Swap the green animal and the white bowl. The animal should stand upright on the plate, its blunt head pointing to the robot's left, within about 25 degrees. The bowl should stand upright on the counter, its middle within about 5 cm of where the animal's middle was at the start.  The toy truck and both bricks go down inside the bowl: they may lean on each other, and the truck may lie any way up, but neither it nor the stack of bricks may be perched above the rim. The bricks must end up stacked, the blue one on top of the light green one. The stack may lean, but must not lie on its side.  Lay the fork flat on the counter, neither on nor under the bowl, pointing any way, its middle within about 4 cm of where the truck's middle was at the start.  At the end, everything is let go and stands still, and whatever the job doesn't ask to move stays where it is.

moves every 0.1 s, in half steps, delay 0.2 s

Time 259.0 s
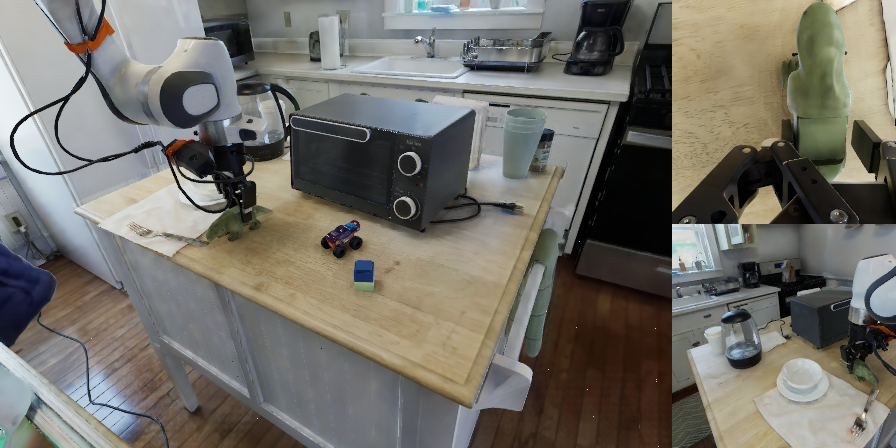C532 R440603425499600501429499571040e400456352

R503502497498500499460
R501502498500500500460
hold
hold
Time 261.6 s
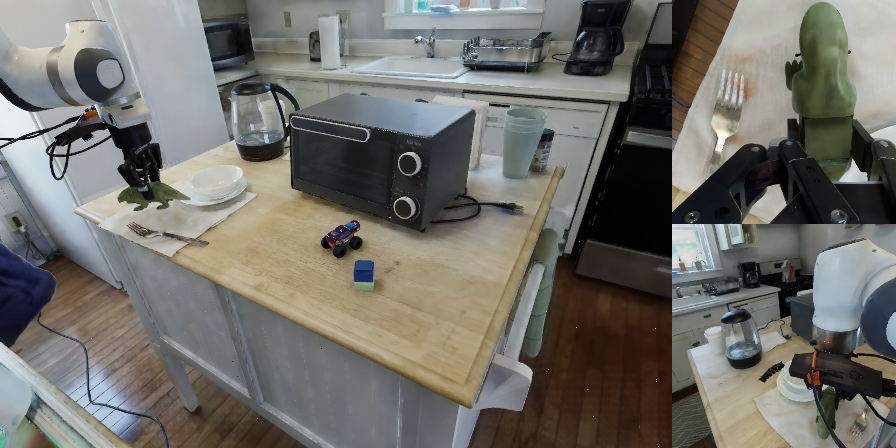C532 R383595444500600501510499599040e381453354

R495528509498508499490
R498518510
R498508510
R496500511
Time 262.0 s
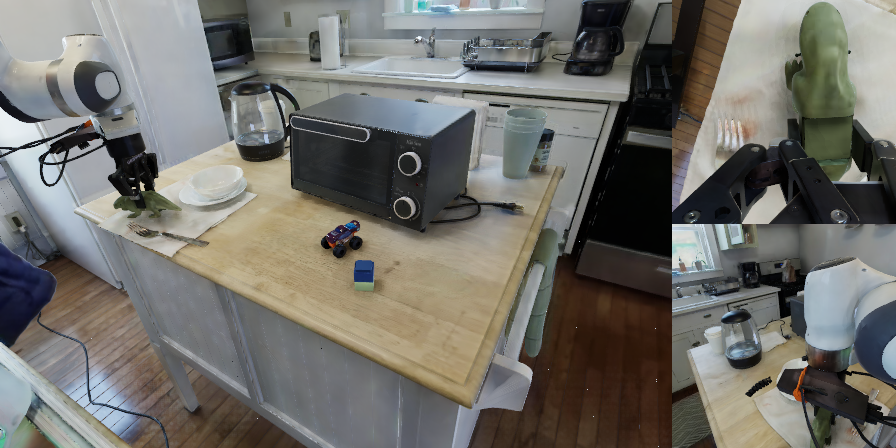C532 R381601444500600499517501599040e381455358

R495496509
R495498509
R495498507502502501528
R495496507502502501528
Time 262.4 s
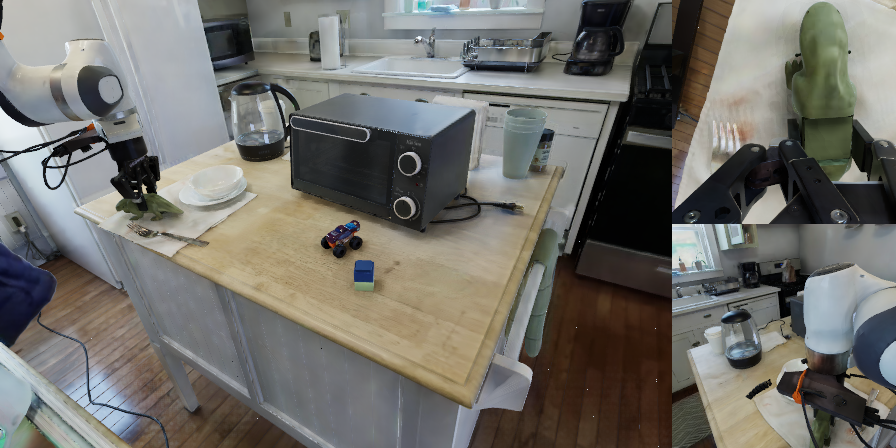C532 R381602444501600499517501599040e381456360

R495496507502502501528
R495496507500502500520
R493494506500500500512
R493492506
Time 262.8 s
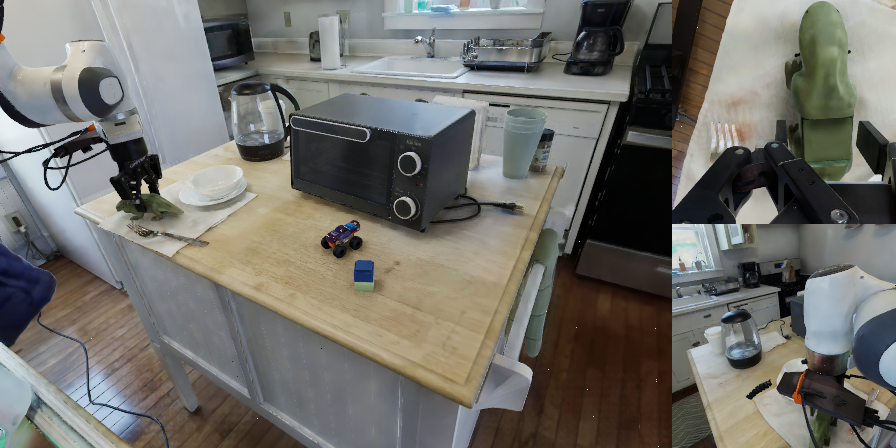C532 R381602444500600500517500598065e381456360

R495494502
R496496500
R497496497
R498498495
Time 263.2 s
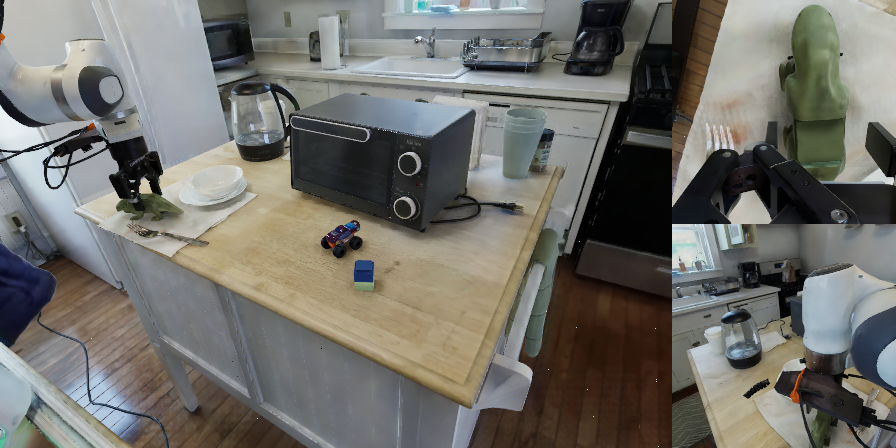C532 R380602445501600500517500598068e381456360

R500498496
R500498496
R500498496
R500498496
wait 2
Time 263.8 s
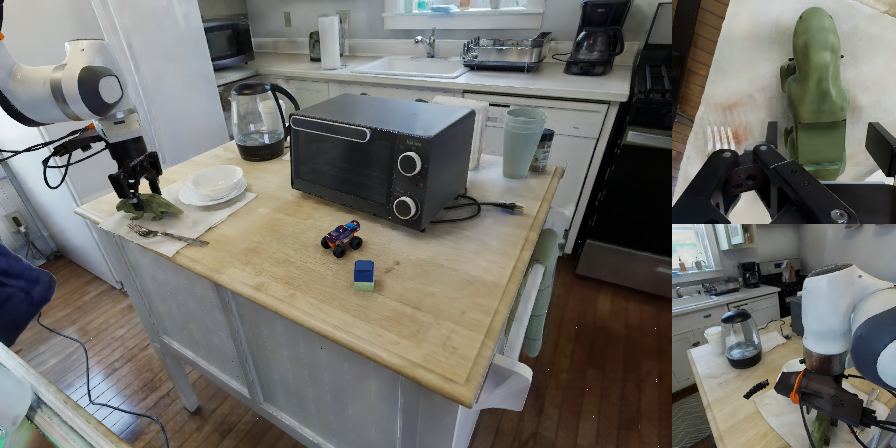C532 R380602445501600500517500599068e381456360

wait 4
R500482500
R500464500
R504436500502500501500
R509412499506498502500
R542408497516488504477
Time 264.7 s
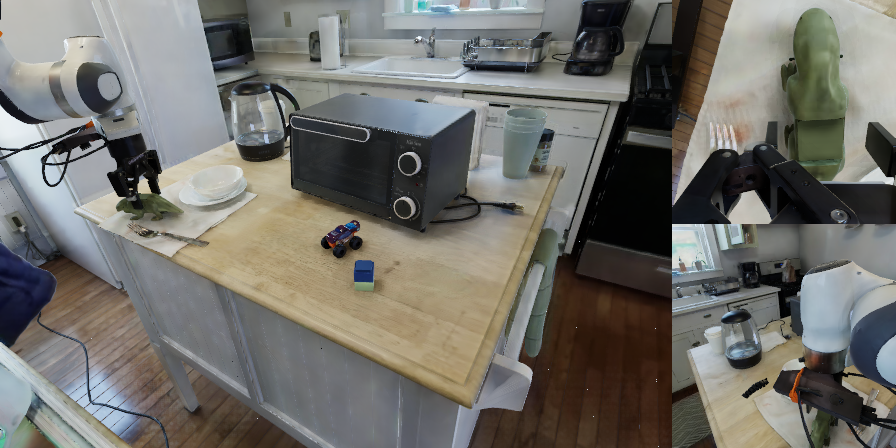C532 R380599445501600499517500599068e380455357

R573410493525478507477
R616430486535464509481
R636448485544458508490
R613470483539466504500
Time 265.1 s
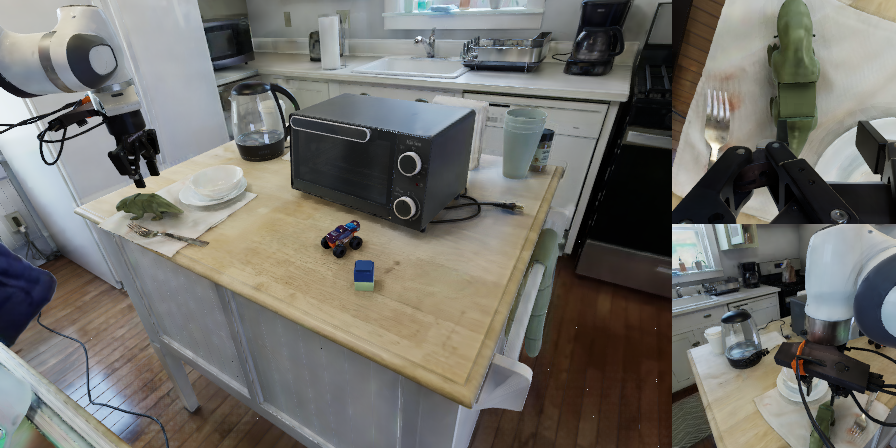C532 R386587447499600506512494599050e381451350

R604486484537466499500
R573494489531472497500
R575496494532472495500
R575496494530476494500
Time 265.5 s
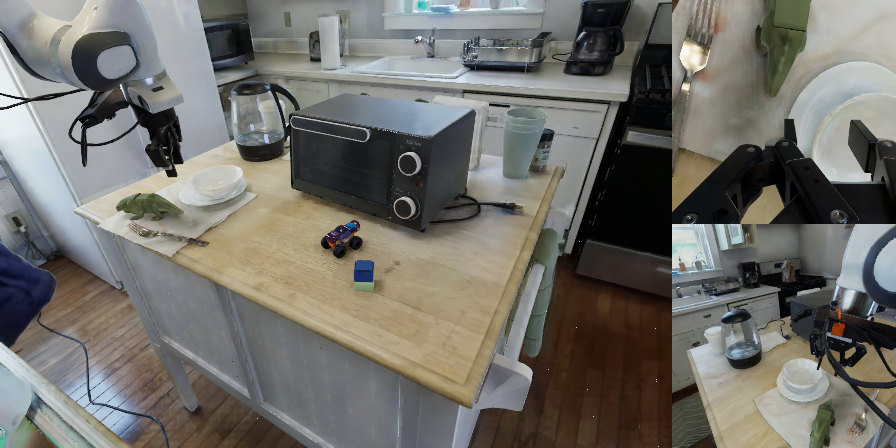C532 R403581446492597523497476597045e384448343

R589502497533474491500
R597510498533474491500
R582514499525480490500
R564530507517486489500
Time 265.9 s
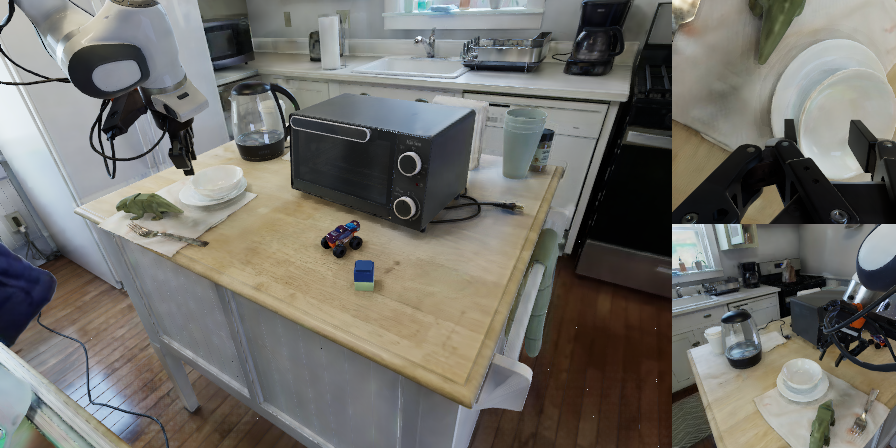C532 R413580447486591538485460590045e386448342

R542540518511490489500
R527538519508494490500
R522532515504498491500
R524524509503500493500
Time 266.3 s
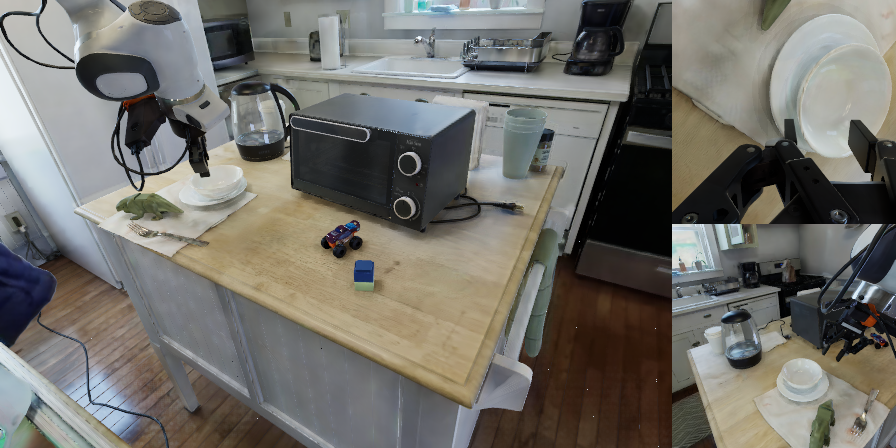C532 R419581447485589544480454587045e389449343

R526516504503500493500
R527512502503500493500
R528512500503500493500
R522512500500500494500
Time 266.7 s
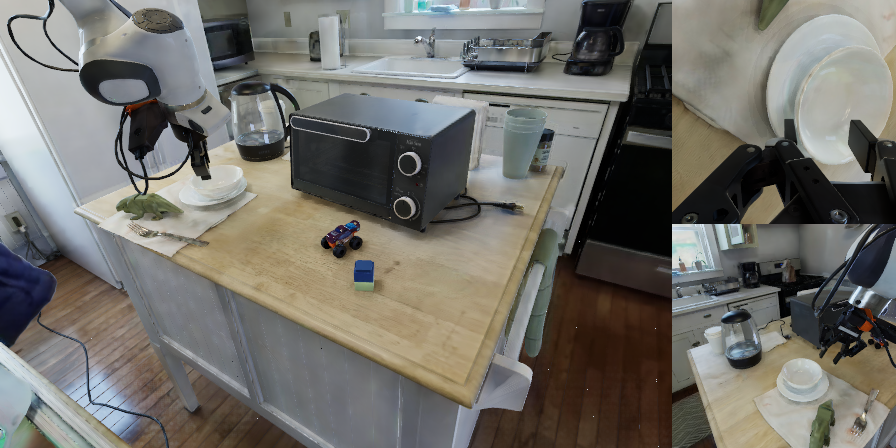C532 R419583448486589544478454586045e390450346

R515512499
R506508500
hold
hold
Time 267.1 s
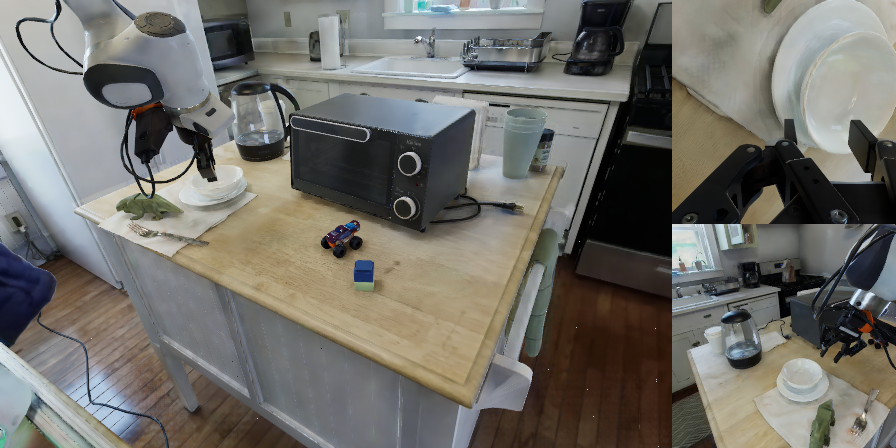C532 R421585448488589545478454586045e391450347

R498496499
R498496499
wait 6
R497510503
R493522506
R492544516
R491566524
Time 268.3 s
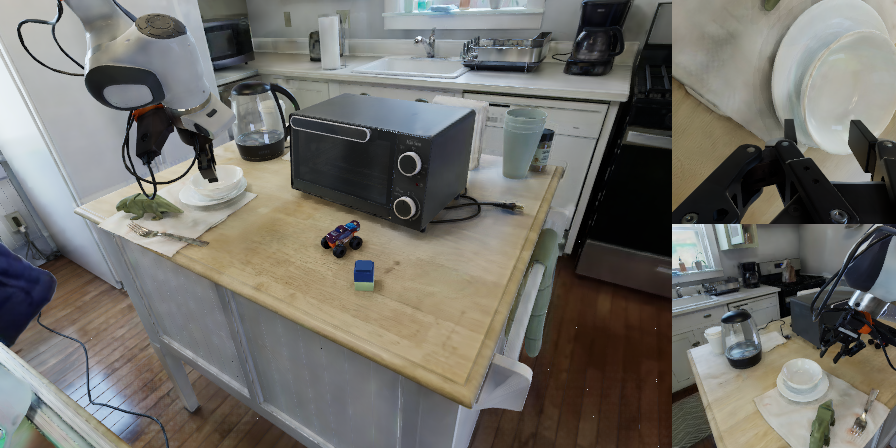C532 R421585449488589545477454586045e392451348

R492576531
R495576535
R500566534
R503554531
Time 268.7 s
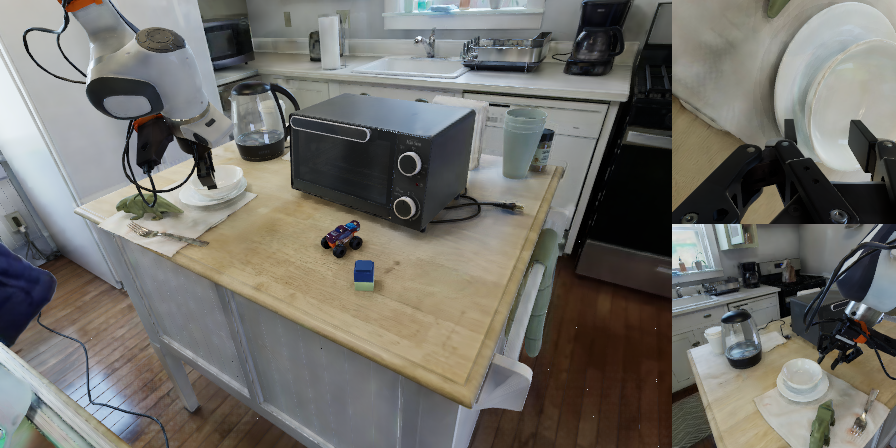C532 R419592450488589544476455586045e394454352

R505540526
R505530521
R505520515
R505514510
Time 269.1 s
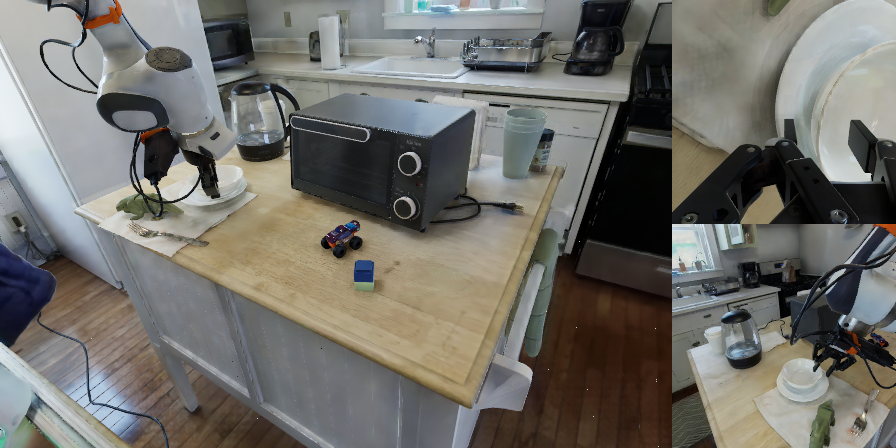C532 R419599454488589544477455586045e398458358

R504510506
R502510505
R503508503502502501460
R501508503502500501460
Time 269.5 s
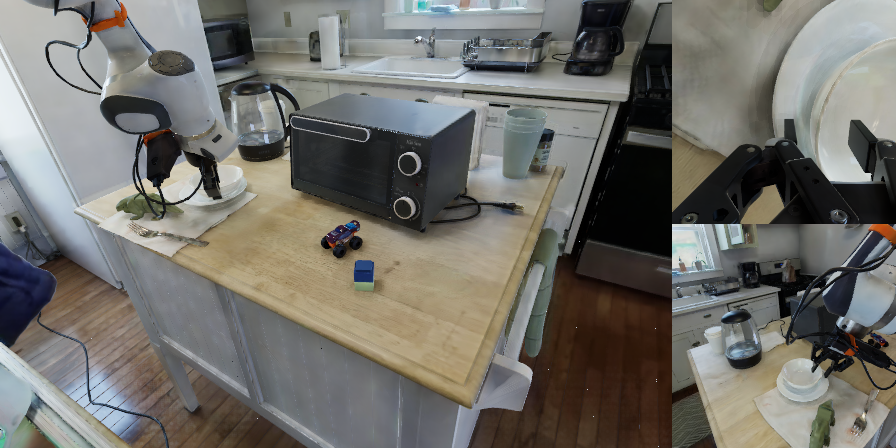C532 R419600455488589544477454586045e399460359

R502504501500500500460
R502502501500500500468
R500500500500500500477
R500498500500500500487
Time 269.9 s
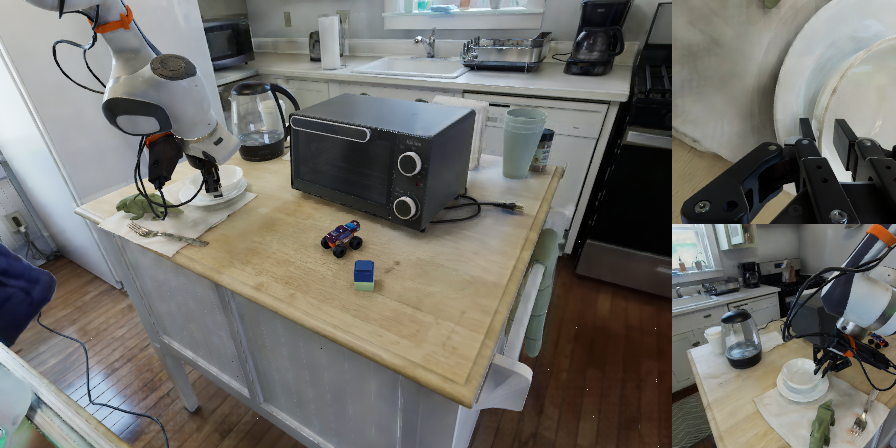C532 R419601455488589545477454586013e400460360

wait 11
R500480500
R500464500
R504434489
R506410479
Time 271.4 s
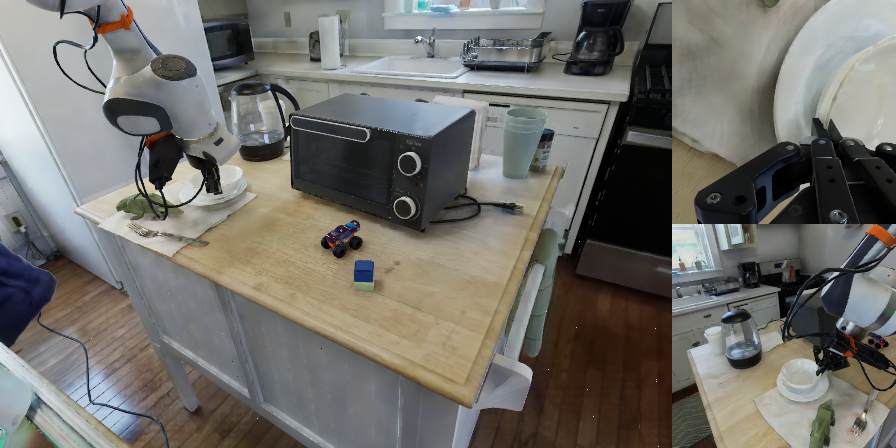C532 R420600455488589545477454585004e400460359

R520414435
R536428394
R554454356
R567474335
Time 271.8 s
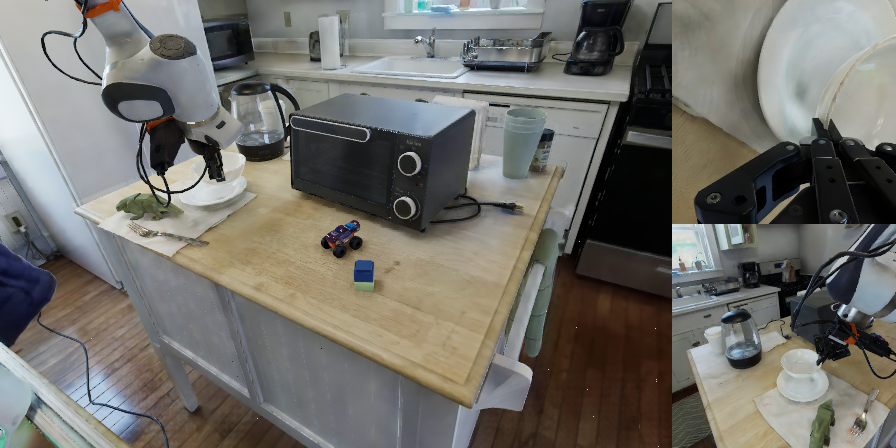C532 R424590453490588546477453585004e397455353

R571492328
R570504332
R560512345
R554518362
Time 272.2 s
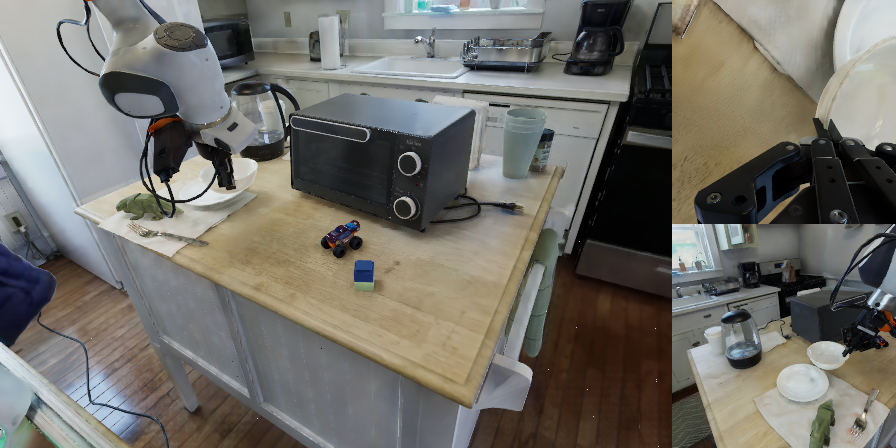C532 R438589429490589544478455586004e395450342

R534526398
R518534430
R501536464503496503496
R492542486
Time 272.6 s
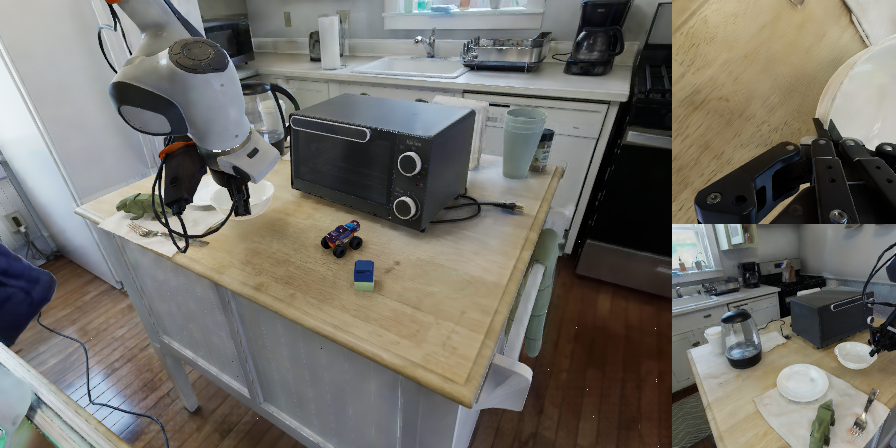C532 R448594411490589544478455587004e397449338

R490538498
R493532502
R500522506
R503516510
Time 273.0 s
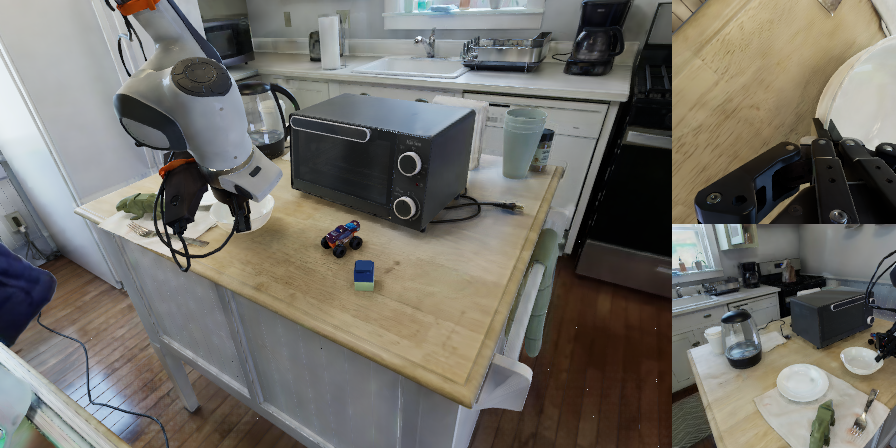C532 R446599408488589544477455586004e400450339

R503510508
R503508508
R504506506
R502506505
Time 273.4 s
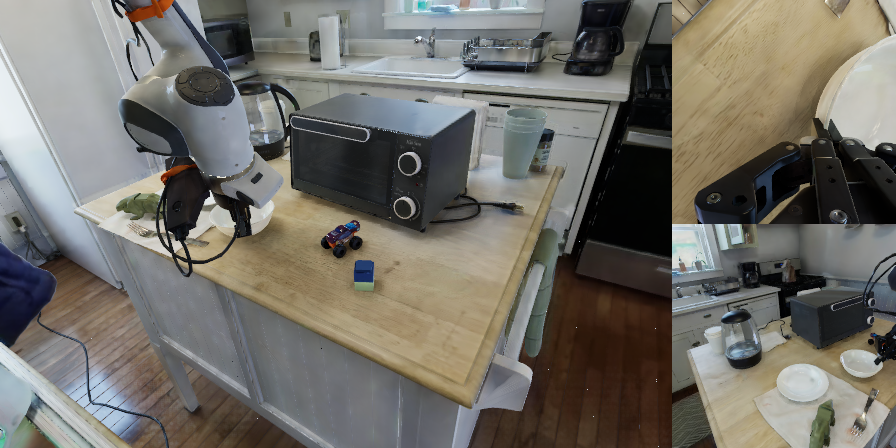C532 R446601409488589544477454586004e401451340

R502504505502502501531
R502504505502502501531
R503504503502500501529
R502506501500500500520
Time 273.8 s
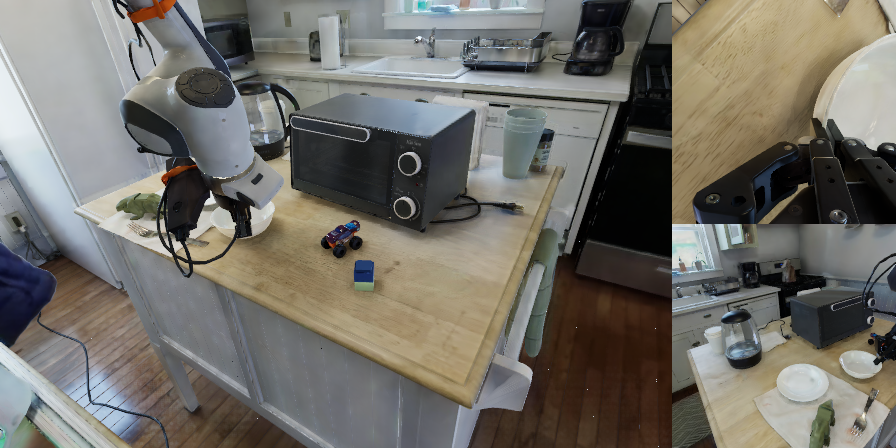C532 R446601409488589545477454586015e402451341

R498506499500500500511
R499506497
R499504497
hold
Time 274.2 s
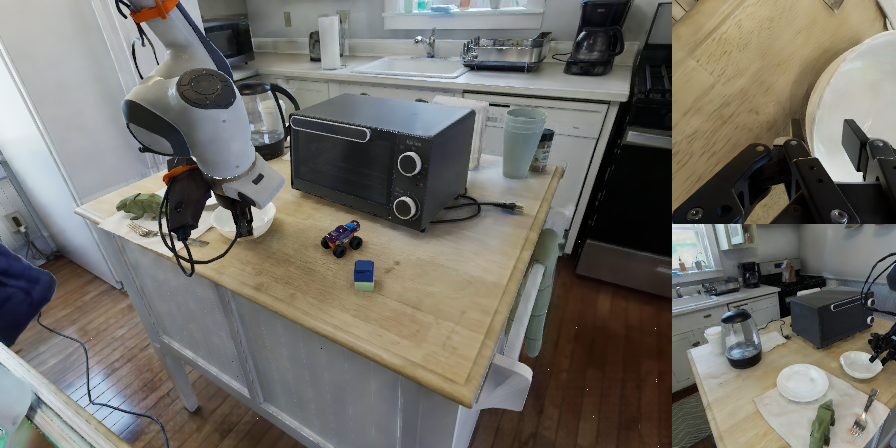C532 R446601410488588545477453586035e402451341

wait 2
R503486493
R504472484
R514446473497498497500
R524424464496496494500
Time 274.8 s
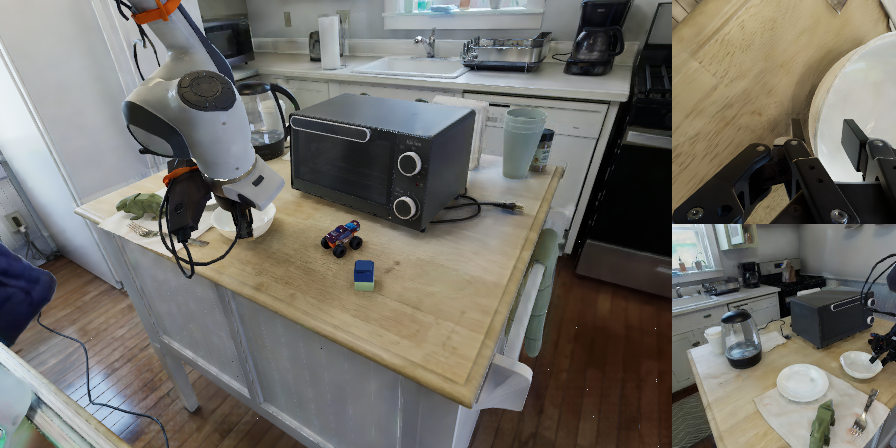C532 R447601409488589545478453586035e402451341

R550410459488490487535
R569406458482486478535
R592412460474478473532
R610424463470476467523
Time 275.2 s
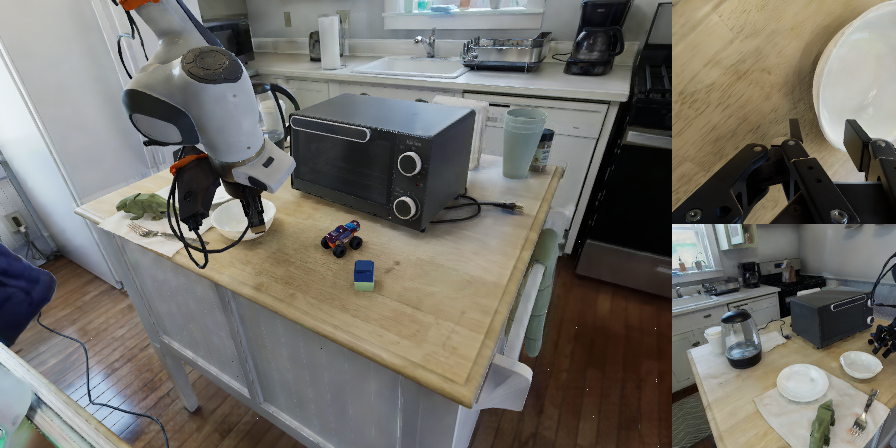C532 R457592406494591540468460586047e399449336

R623442467466474466514
R633460471463474467505
R622484478466478472500
R610504481468482477500
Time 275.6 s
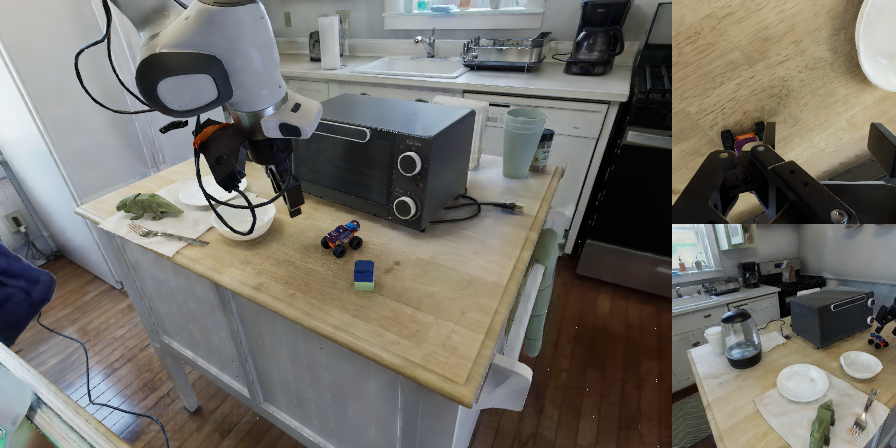C532 R476581401508596525448482584070e398448333

R574528490477490487500
R546542498483496494500
R521536501489500500500
R507524503494502500500
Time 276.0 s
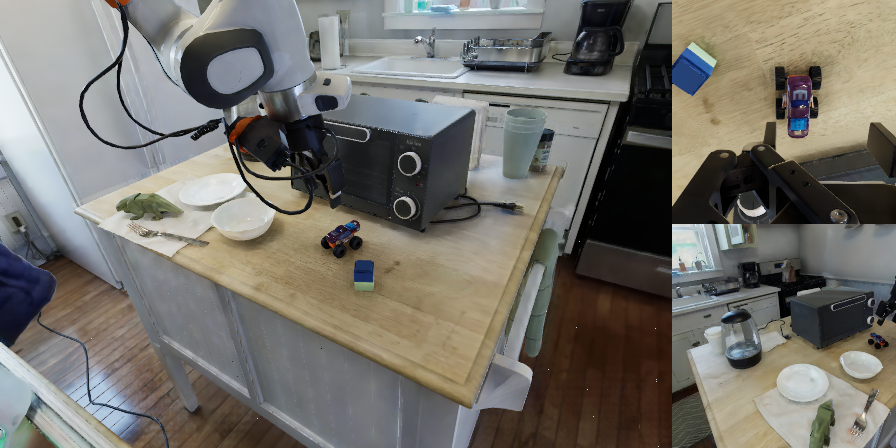C532 R489581399516597516440497580070e402449334

R504510501
hold
hold
R500500496
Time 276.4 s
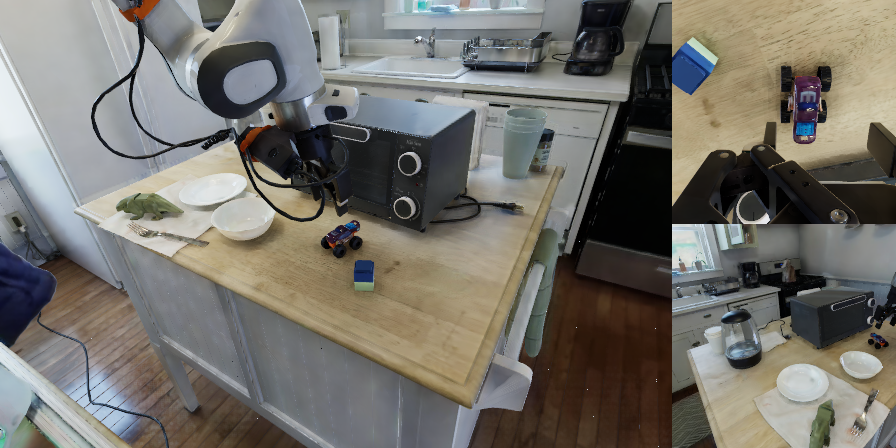C532 R491585400516598514439498579070e406452337

R498500495
R497500497
R497500497
R497500497
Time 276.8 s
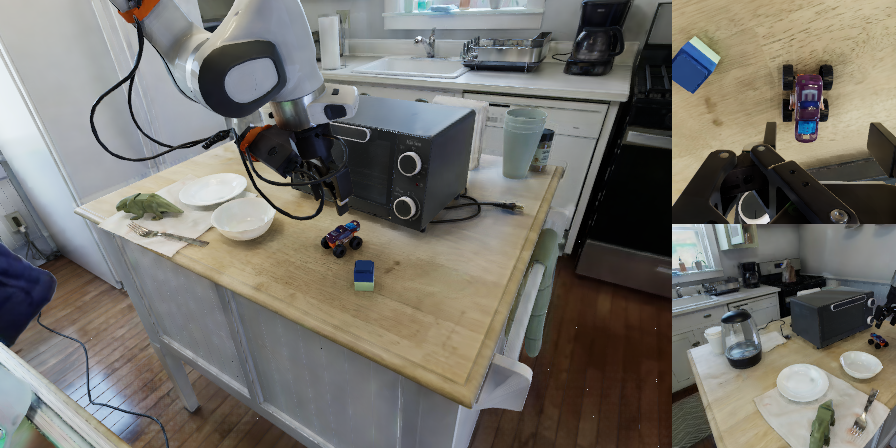C532 R491585400517598513440500580070e406452338

R497500497
R497500497
R497500497
R497500497
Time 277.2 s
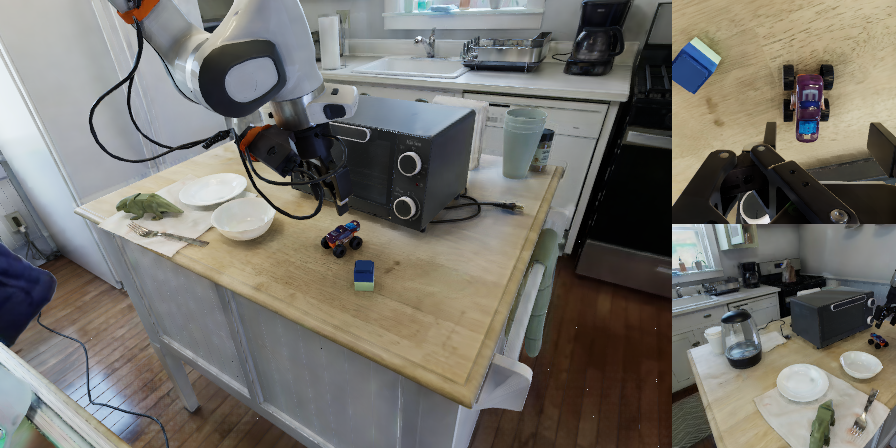C532 R491585400517598513441500580070e406452338

R501514498
R506526502
R511552504497496501500
R520570510
R527576514
R530576518
R530564518
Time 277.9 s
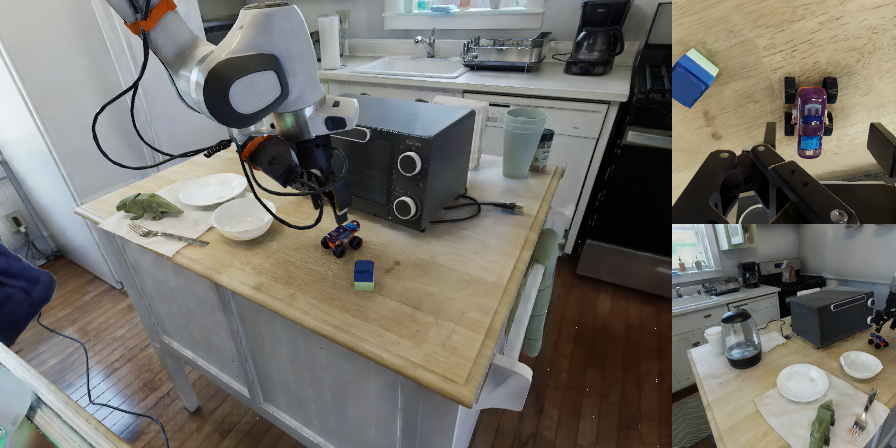C532 R491592399515598511440500580070e409454341

R528552517
R524534515503496497500
R520524514503496497500
R517512513503496497500
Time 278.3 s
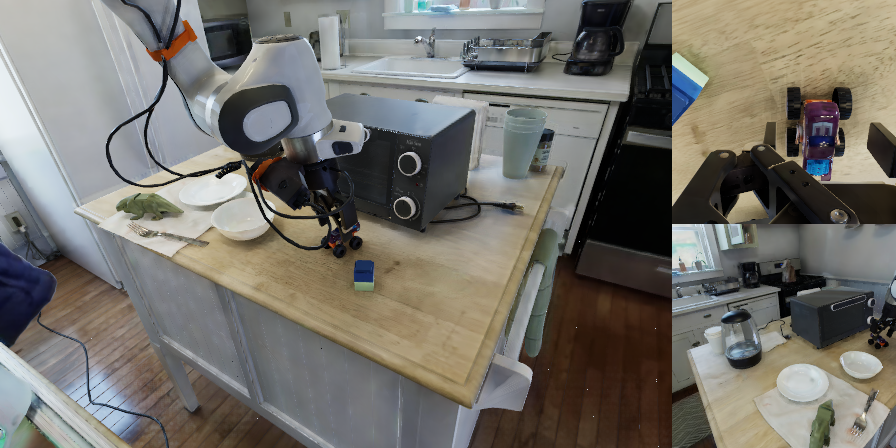C532 R492600400515598510440501580070e414458345

R515506510505496498500
R514504509505496498500
R514502509505496498500
R512502509503496497460
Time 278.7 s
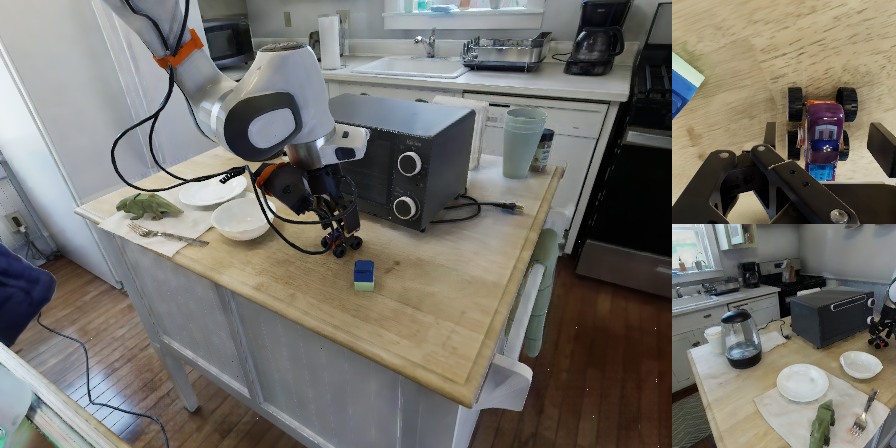C532 R493602401515598510440501580070e415460346

R512504509503496497460
R510504508503496497460
R507504505503498499460
R504502501502498501460
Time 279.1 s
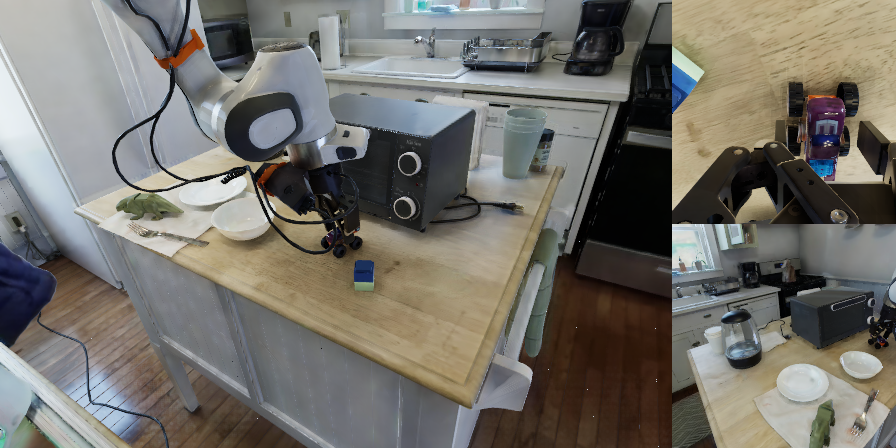C532 R494602401516598511440501580052e416460346

R502500501502500501462
R497500501500500500466
R497500501500502500466
R497500501500500500466
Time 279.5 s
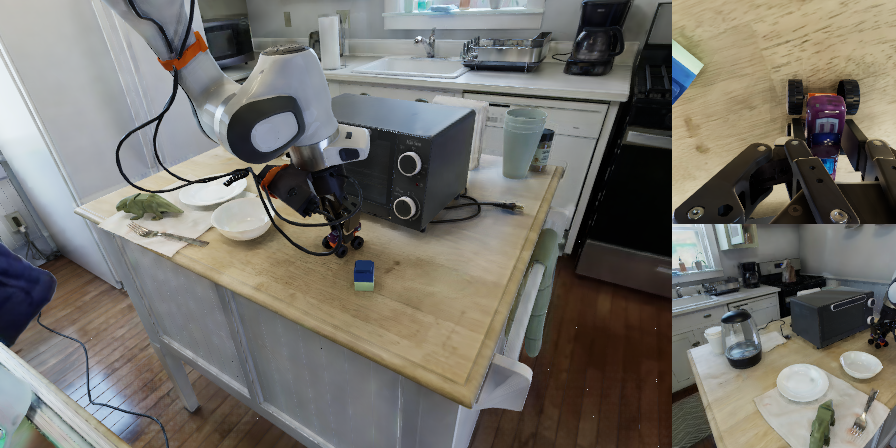C532 R495603402517598513439500579034e417461346

hold
hold
hold
hold
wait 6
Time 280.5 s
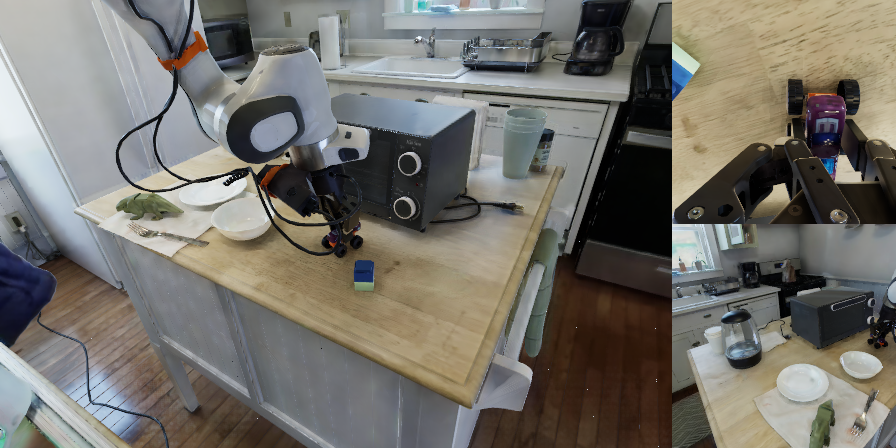C532 R495603402517598513439500579034e417461346

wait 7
R496484494
R494468493
R481440495501500503490
R467412496
R432400511505498510490
R398398526508494518490
R363410545514492525490
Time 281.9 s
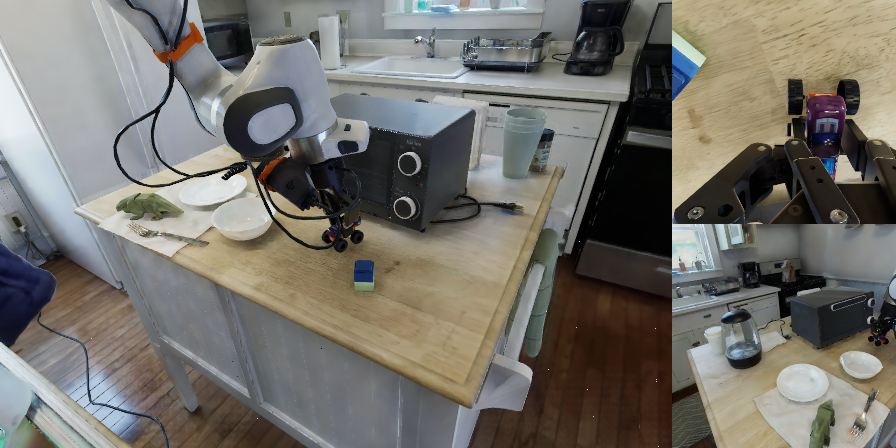C532 R494596403517598514439499579034e413458343

R347420555517490528490
R340436557517490528490
R340448555517488528490
R344462552517488528490
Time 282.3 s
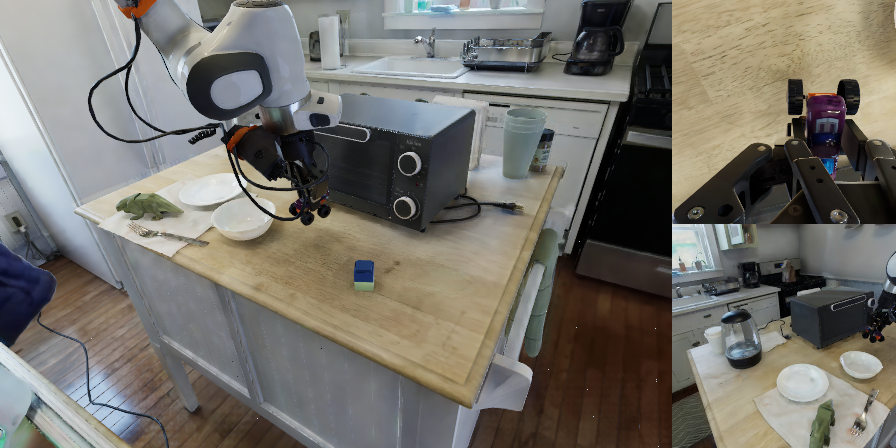C532 R474586413504597523437484576034e404451339

R348470552517488528490
R367480546516490525490
R384486542513490522490
R417498528510492514490
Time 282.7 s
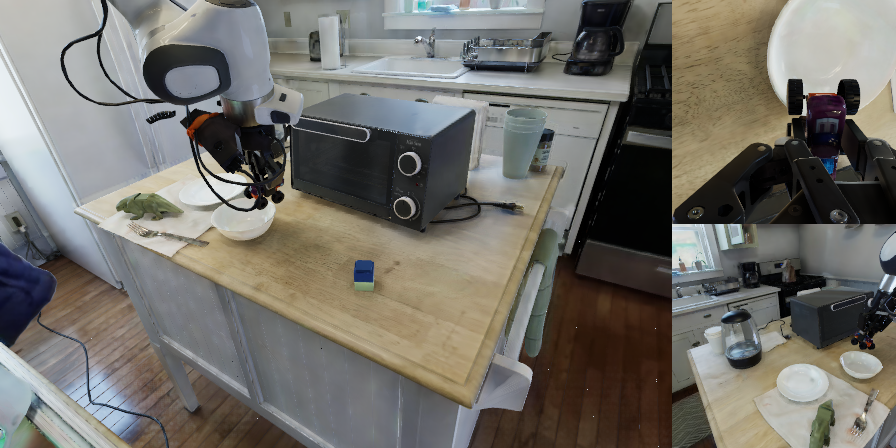C532 R454584422491595531437470572034e398449337

R444508517507494511490
R469506508504496506490
R485502505
R494496504
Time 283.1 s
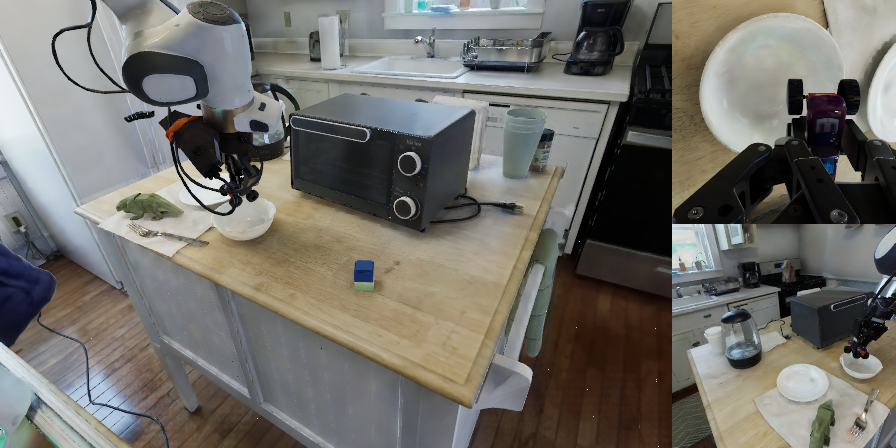C532 R441585426482592535437462568034e396448338

R495494507
R497492507
R498492506
R500492504
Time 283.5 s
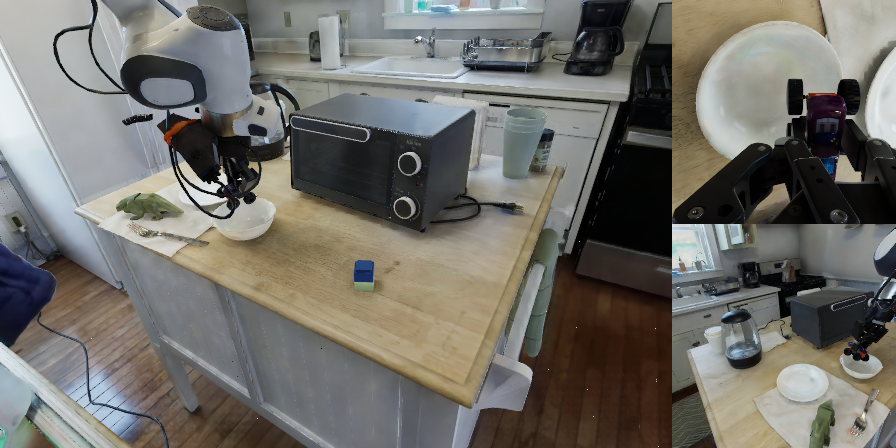C532 R440586426482592536437461567034e396449338

R503492503
R504492501
R502494501
R500496500
